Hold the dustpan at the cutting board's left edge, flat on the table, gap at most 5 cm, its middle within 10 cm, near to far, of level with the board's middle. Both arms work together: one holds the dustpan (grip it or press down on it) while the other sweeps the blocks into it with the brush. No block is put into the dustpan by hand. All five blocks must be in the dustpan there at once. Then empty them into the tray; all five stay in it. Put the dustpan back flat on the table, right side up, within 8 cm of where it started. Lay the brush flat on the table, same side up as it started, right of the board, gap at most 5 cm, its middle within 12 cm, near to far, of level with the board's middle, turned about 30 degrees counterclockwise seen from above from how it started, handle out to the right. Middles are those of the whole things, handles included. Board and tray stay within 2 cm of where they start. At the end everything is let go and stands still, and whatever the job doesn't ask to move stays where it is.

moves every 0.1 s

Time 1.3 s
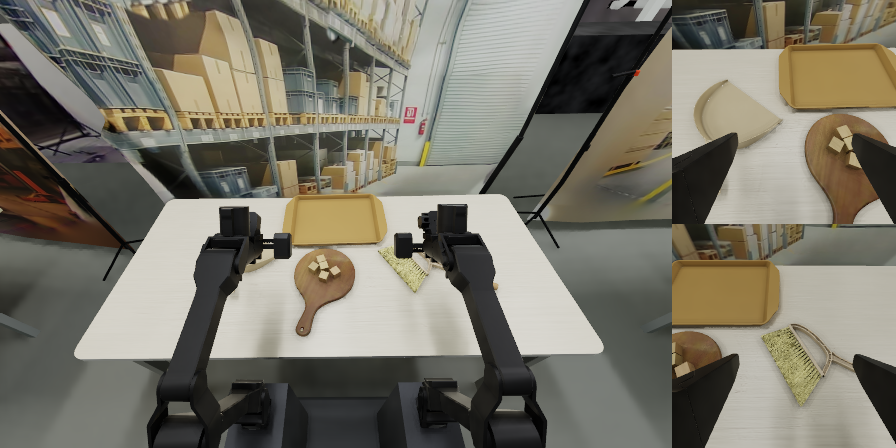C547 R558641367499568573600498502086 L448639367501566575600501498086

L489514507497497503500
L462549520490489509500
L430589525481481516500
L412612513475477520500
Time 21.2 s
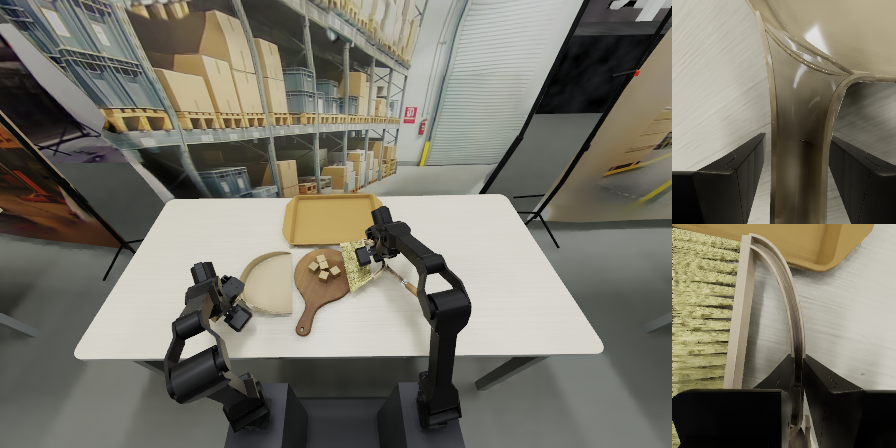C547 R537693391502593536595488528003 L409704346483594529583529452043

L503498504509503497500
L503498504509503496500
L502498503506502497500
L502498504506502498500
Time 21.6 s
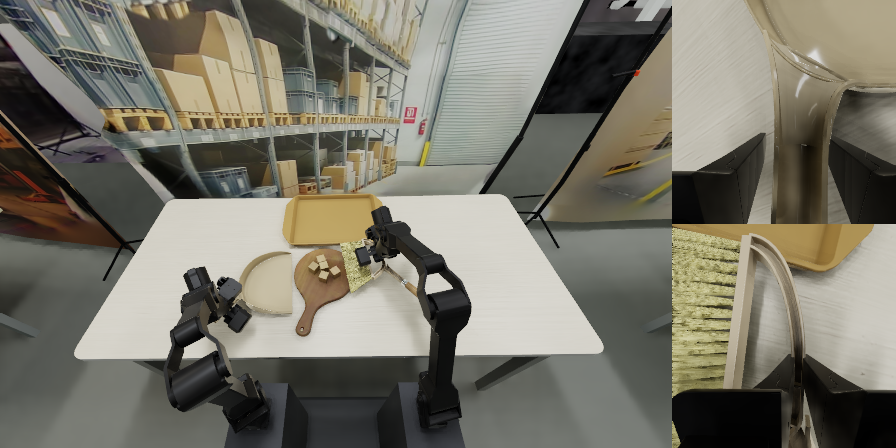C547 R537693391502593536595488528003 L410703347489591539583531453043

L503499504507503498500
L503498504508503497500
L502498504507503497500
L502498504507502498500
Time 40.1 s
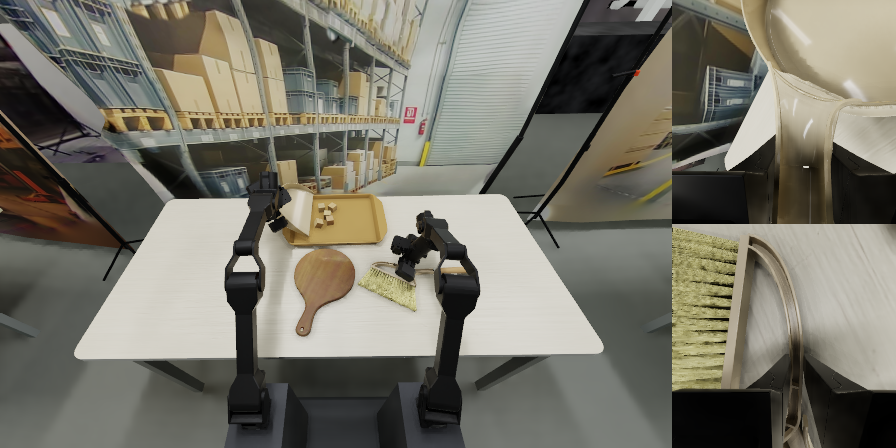C547 R554705388466594508538506592019 L430673433466569564547571447019

R500501499499500500521 L503494499501499504490
L502496500
R501499500 L501497500
L500497499
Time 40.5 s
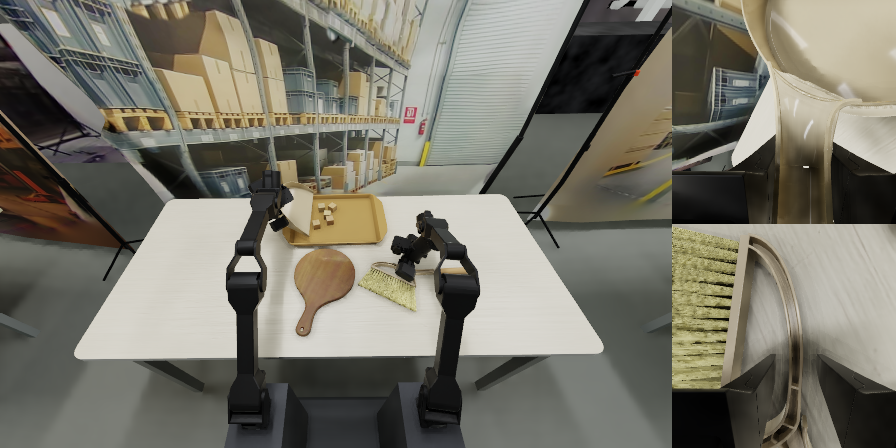C547 R554705388466594508538506592030 L431672433464568564545573448019

R503492500 L498495495
R505488498 L496490492499500499490
R508479497 L494483488499500497490
R510474495 L492479485499500496490
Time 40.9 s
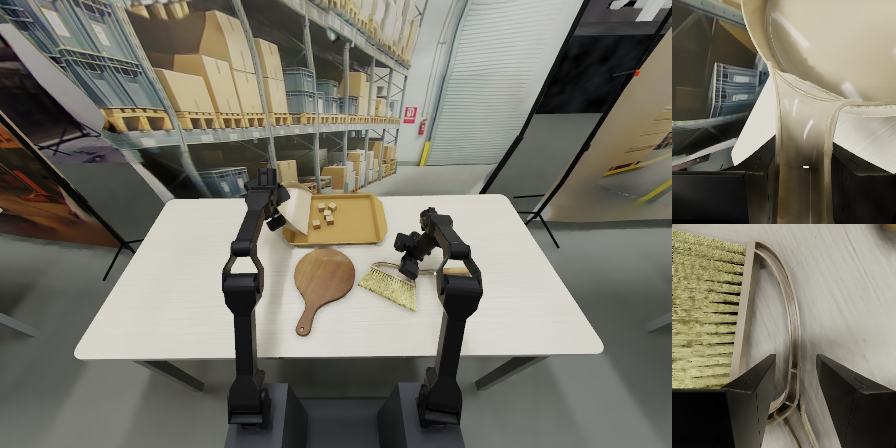C547 R556701387466594507538507592030 L430668430465569563546571447019

R512471492499500497500 L492478484500501495490
R512469490499500496500 L492477484500500495490
R511472489498500495500 L492480486499500496490
R510475489498500496500 L493482488499500496490
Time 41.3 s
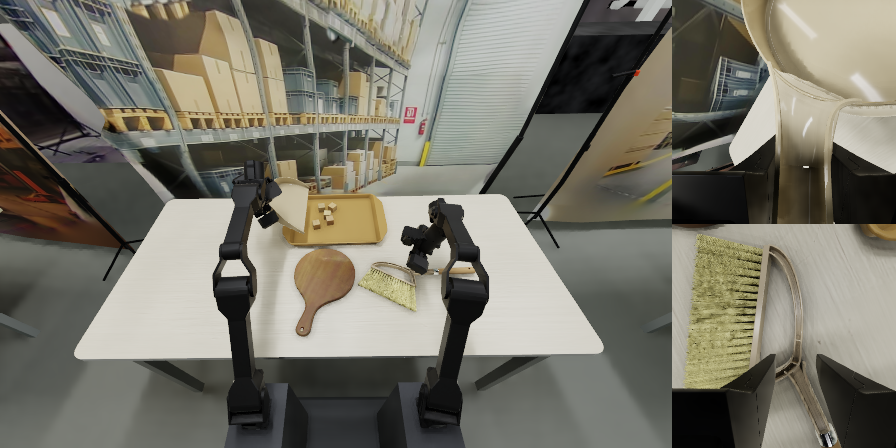C547 R561688384471596506538506592030 L426659424470572562551567447019

R508482492499500497500 L496487491
R505488495499500498500 L498491494
R502495498 L498496497
R500498499
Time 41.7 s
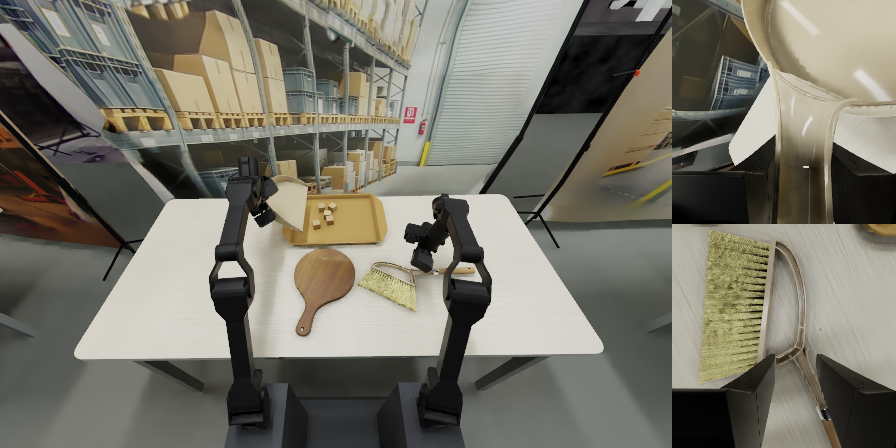C547 R563684382473596505538506592030 L425656422472573562552566446019

hold
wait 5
L498501499500499499490
L496504498500497498490
L492509495501494496490
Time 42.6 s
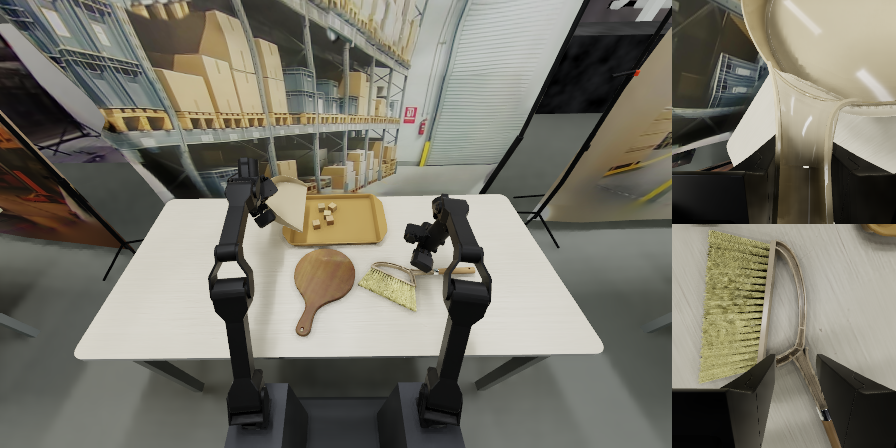C547 R563684382473596504538506592030 L424657421471573562555565448019

L488515491501491494490
L485519487502488493490
L482523483502486491490
L480527479502484490490
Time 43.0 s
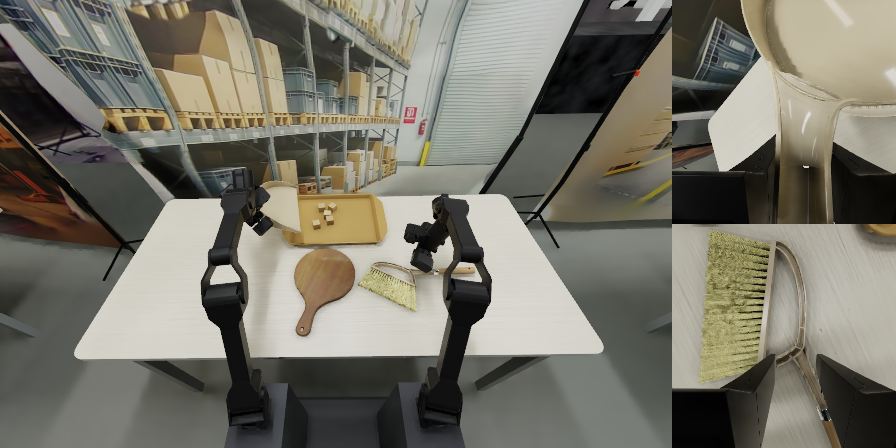C547 R563684382473596504538506592030 L419663417469575559567561458019

L480529475502483490490
L481531470502482490490
L481533467503481490490
L482534464503480490490
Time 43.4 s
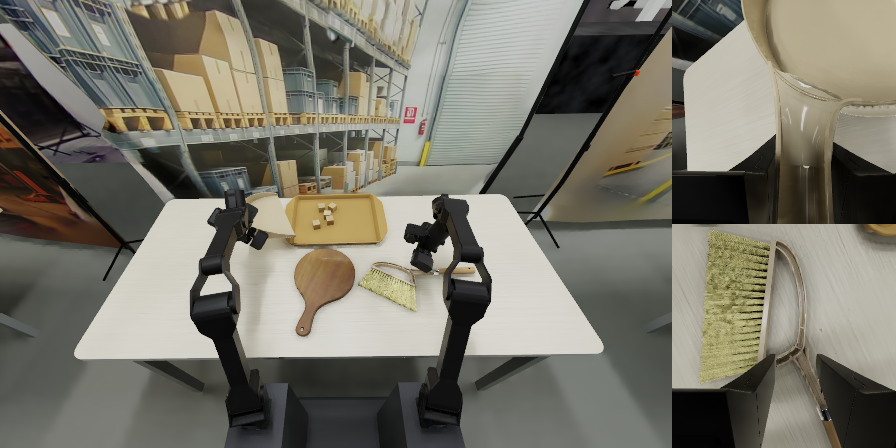C547 R563684382473596504538506592030 L410676403464578551584551482019

L484534462503480490490
L486532461504481491490
L488530461504483492490
L491528463503485493490
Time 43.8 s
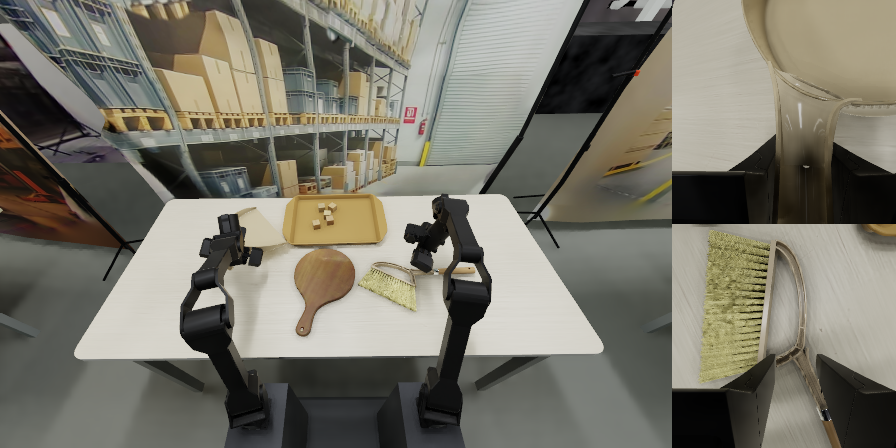C547 R563684382473596504538506592030 L405689387460580545591541507019

L493523467503486494490
L496520472502488495490
L498514479502491497490
L498508487501495498490
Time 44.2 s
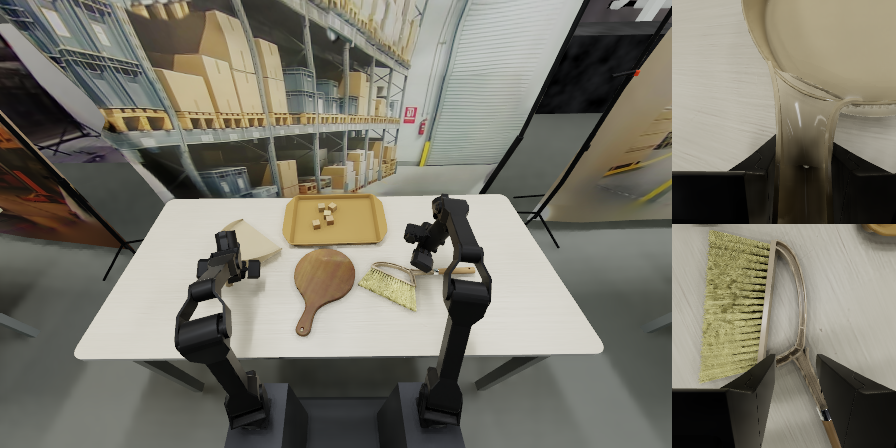C547 R563684382473596504538506592030 L404695377458581541591535522019

L499503495
hold
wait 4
L499501500
L500503501
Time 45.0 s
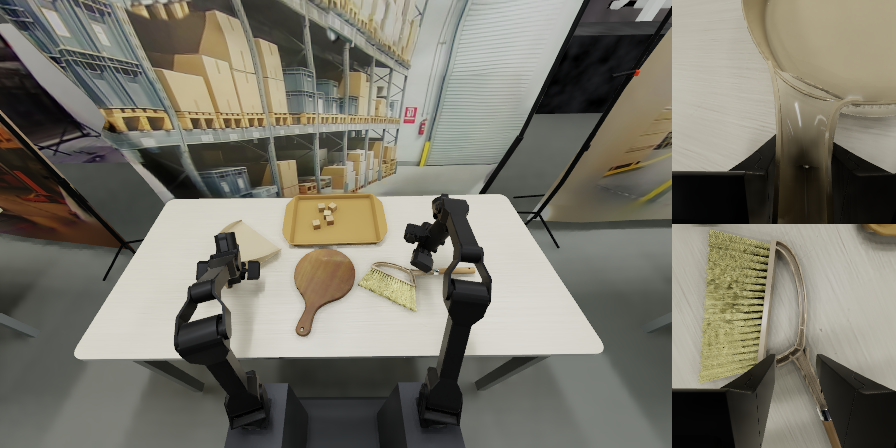C547 R563684382473596504538506592030 L403695376458581541591535523019

L500506500
L500510499
L500512500
L500513500
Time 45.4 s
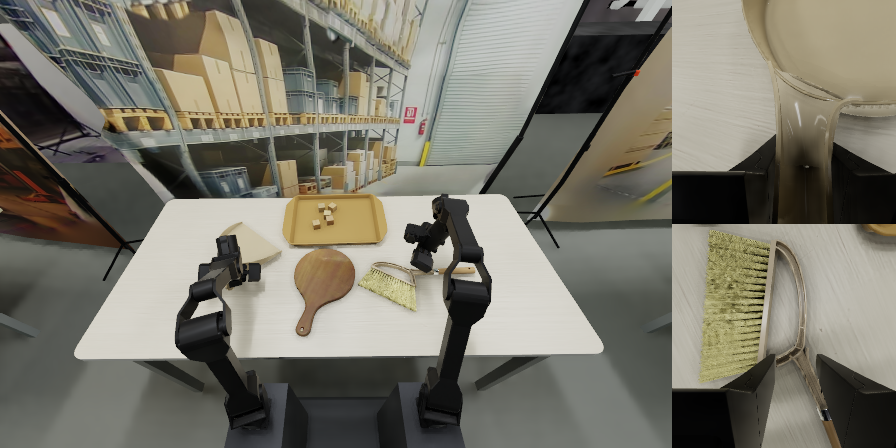C547 R563684382473596504538506592030 L403699376458581541591535523019

L500511500
L500510500
L500506500
L500504500
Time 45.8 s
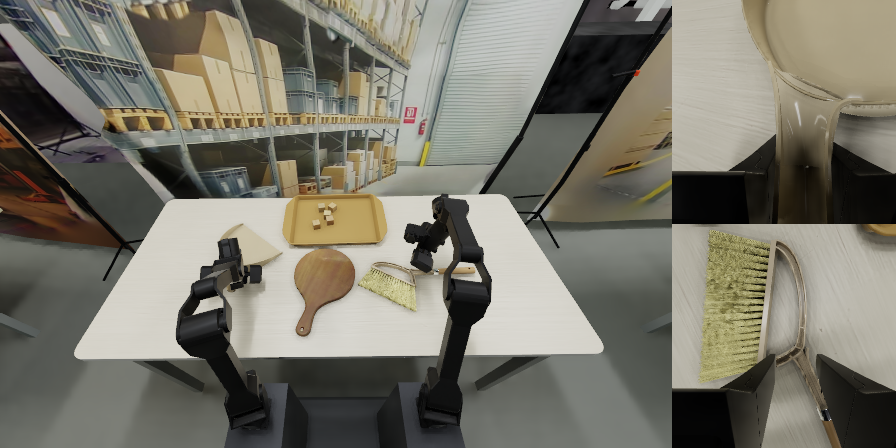C547 R563684382473596504538506592030 L403702377458581542591535524019

L500504499500500500529
L500503499500500500529
L499503498499500500526
L499501499499500500505
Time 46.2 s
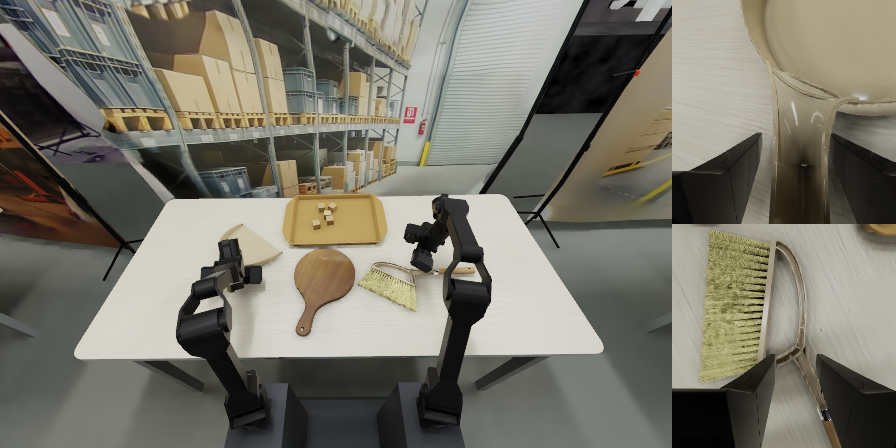C547 R563684382473596504538506592030 L403703376458581542591534524048

L500500499
hold
L503495497
L506490494
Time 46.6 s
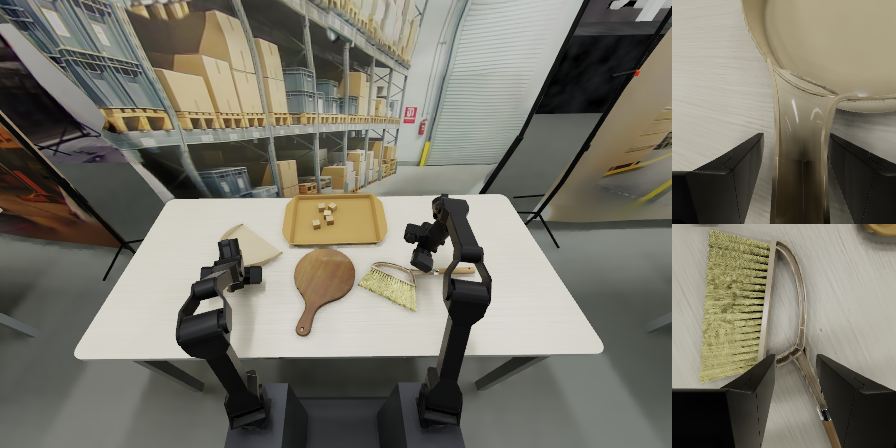C547 R563684382473596504538506592030 L404702376458581541591535523046

L509483490
L510478488499499500500
L510472487499497500500
L508468488498496499500
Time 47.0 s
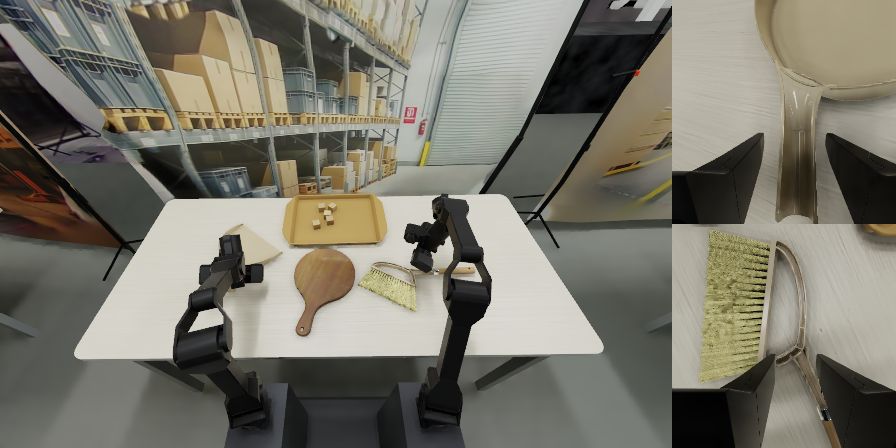C547 R563684382473596504538506592030 L408692371458582539590535525046

L506469491498495499500
L504472492498495499500
L502481495498496499500
L501487497
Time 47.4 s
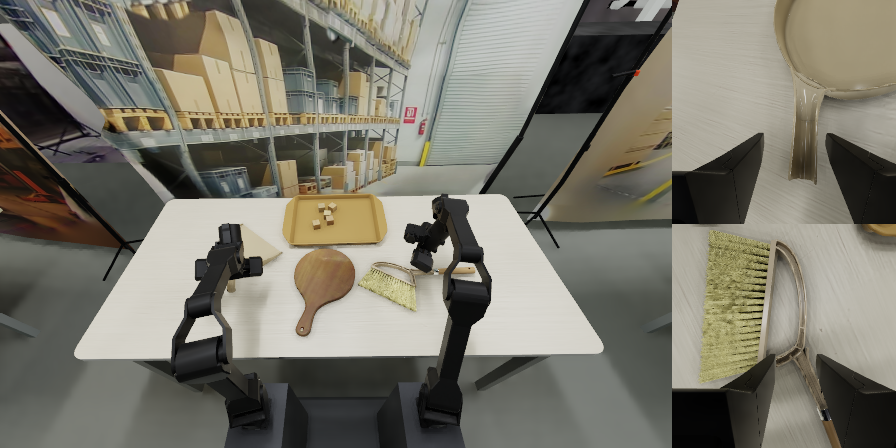C547 R563684382473596504538506592030 L409682369456583535589535529046

L500494498
L500498499
hold
hold
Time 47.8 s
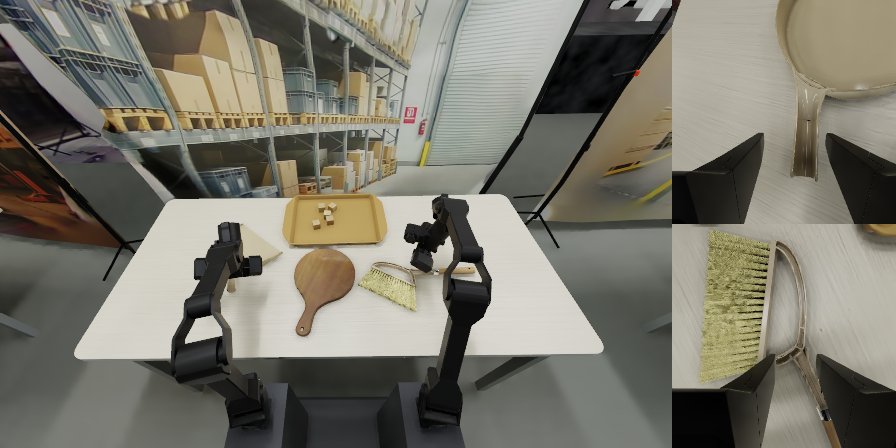C547 R563684382473596504538506592030 L409681369456583534589535529046

hold
hold
hold
hold
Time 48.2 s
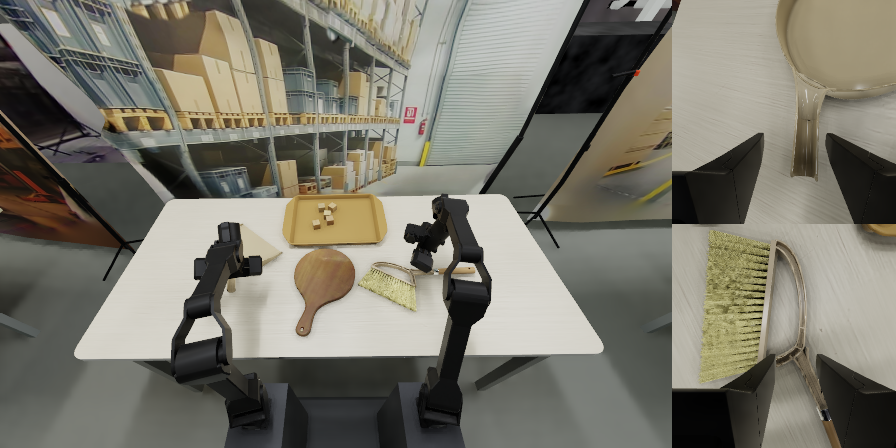C547 R563684382473596504538506592030 L409681369456583534589535529046

hold
hold
hold
hold
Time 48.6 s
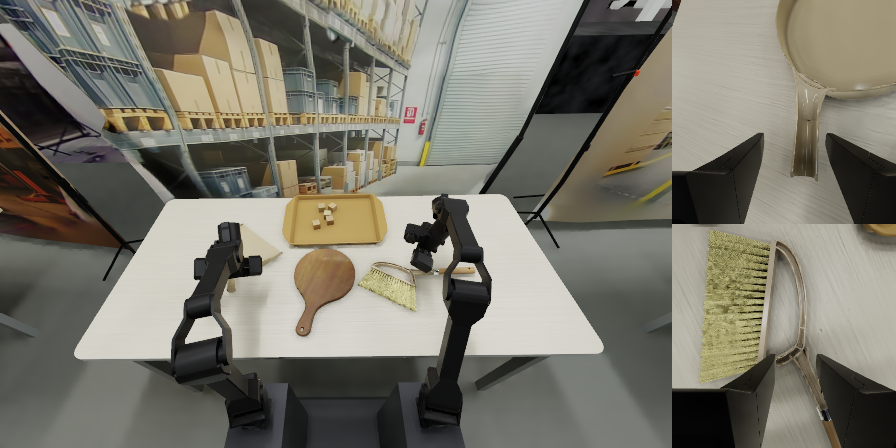C547 R563684382473596504538506592030 L409681369456583534589535529046

hold
hold
hold
hold
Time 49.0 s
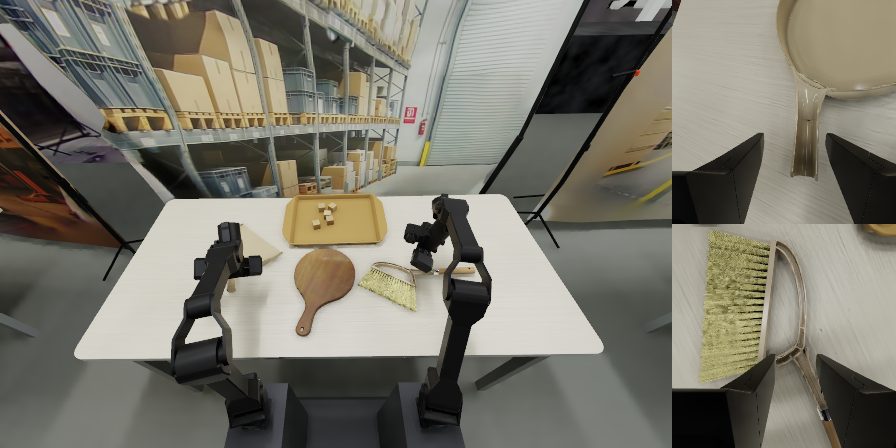C547 R563684382473596504538506592030 L409681369456583534589535529046

done
